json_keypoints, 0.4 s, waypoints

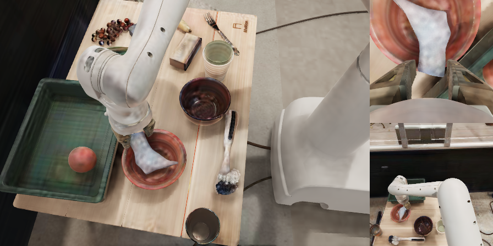R 585 183 77, 0 0 -100, 78 62 0, 50. Camera 423 479 760, 6 -46 -89, -99 -12 0
{"arm": {"points": [585.4, 182.1, 197.1, 557.6, 161.0, 77.1, 612.3, 204.4, 77.0]}}

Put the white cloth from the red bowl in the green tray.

{"arm": {"points": [585.4, 180.3, 204.5, 564.8, 164.9, 84.5, 605.1, 196.8, 84.5]}}
